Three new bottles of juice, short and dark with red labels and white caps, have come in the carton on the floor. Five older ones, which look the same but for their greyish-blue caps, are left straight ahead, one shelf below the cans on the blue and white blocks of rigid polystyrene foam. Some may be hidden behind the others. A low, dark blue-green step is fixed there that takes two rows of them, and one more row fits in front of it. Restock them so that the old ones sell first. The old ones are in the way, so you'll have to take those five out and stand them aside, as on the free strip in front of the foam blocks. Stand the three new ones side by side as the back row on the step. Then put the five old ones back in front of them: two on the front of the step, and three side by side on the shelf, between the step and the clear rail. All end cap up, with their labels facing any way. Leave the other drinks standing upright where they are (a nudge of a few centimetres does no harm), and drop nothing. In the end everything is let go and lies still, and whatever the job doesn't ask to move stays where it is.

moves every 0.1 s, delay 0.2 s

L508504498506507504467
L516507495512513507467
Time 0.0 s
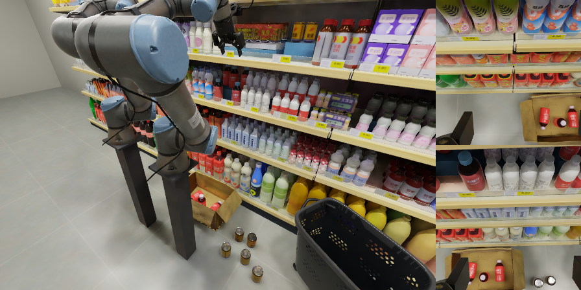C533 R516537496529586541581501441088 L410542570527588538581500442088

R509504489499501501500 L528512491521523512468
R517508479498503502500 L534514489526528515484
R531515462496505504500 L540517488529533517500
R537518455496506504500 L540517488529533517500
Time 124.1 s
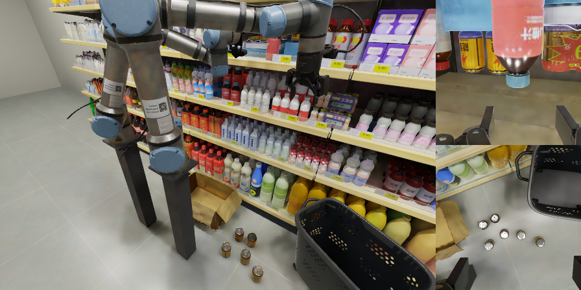C533 R577566421514599510557500417088 L555510522579493561439500579055

hold
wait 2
L509500506
L517500512
L525500519
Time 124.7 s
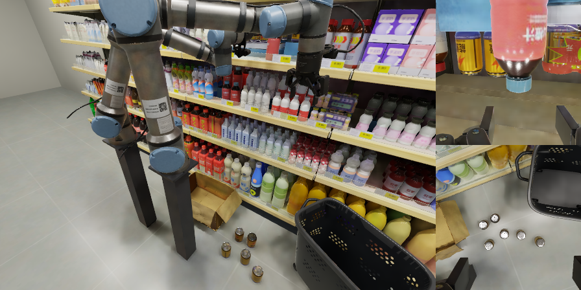C533 R577566421514599510557500417088 L558510524578493562438500578055

L526501521
L528501522
L527501522
L523501518
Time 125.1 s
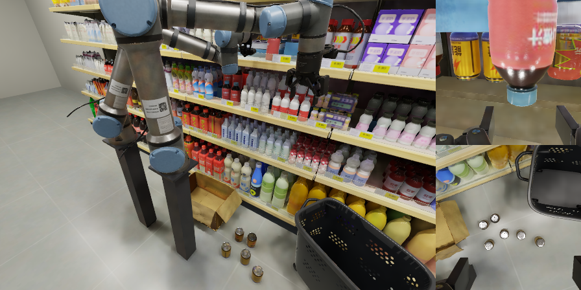C533 R577566421514599510557500417088 L566510530578493562438500578055

L519501515
L511501508
L505501504
hold
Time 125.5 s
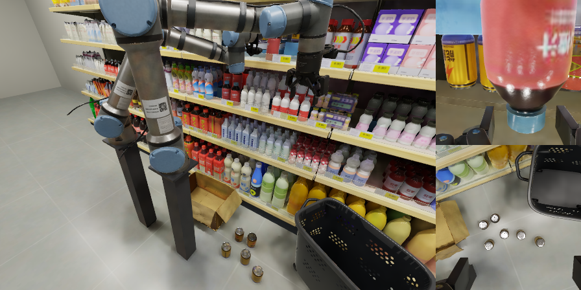C533 R577566421514599510557500417088 L574510536578493562438500578055

hold
L500500501500500500460
L500500501500500500460
L500500501500500500460
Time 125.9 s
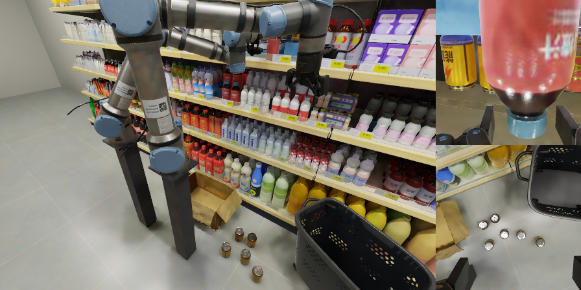C533 R577566421514599510557500417088 L575510537578493562438500578055

L500500500500500500463
L500487500500500500467
L500473500500500500468
L498462498500500500468
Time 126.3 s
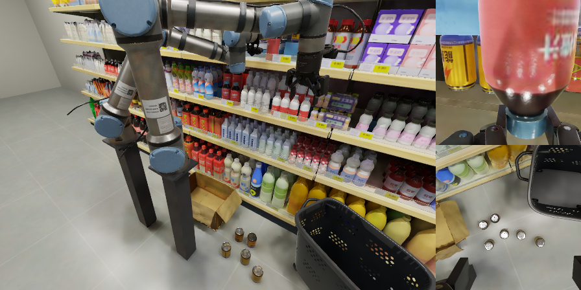C533 R577566421514599510557500417088 L575510537578494562438500578033

L495460496
L483473487500501499490
L472484478
L459494467501503499490
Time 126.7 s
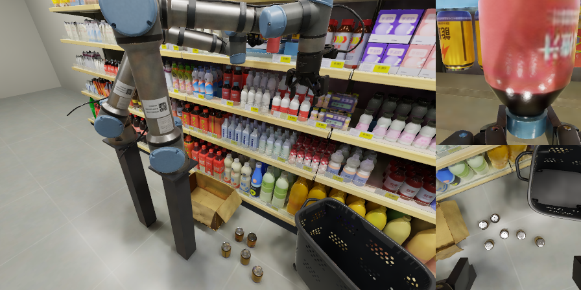C533 R577566421514599510557500417088 L574499536578494562438500578033

L454495463501503499490
L447501465
L445507470
L445521489
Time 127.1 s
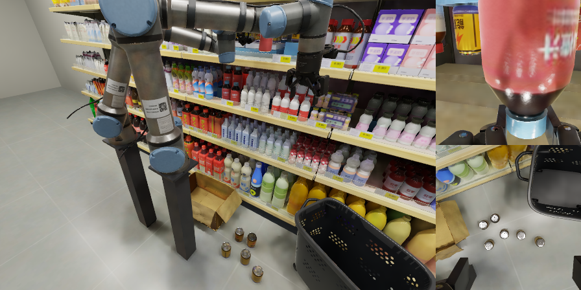C533 R577566421514599510557500417088 L560498525580493560440500580033

L447532504500498500490
L451542522500496500490
L454544527500495499490
L456546532500494499490
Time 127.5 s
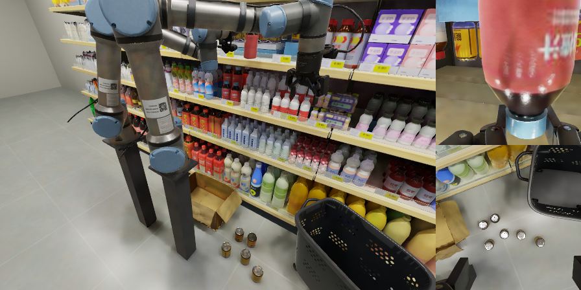C533 R577566421514599510557500417088 L541507522579494561439500579033

L456547531500494500490
L456546531500494500490
L455547531500495500490
L455547531500495499490
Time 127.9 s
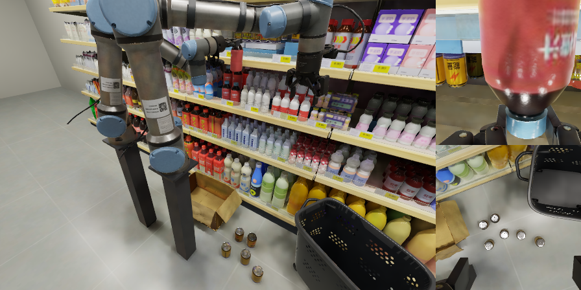C533 R577566421514599510557500417088 L525525534575494566434500575033

L456549531500495500490
L457549531500495500490
L457548531500495500490
L457549531500494499490
